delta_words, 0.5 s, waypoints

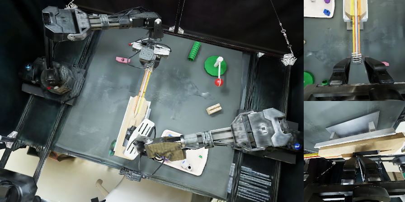R -90 797 82, -38 87 32, -52 8 -85, 0. L -14 811 364, -14 85 -50, -97 -1 24, 33. Camera 936, 0 97 25, 100 0 0

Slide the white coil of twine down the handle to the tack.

R right 4 away 5 tipaway 1 tipright 1 L left 4 down 1 near 12 tipaway 0 close 33
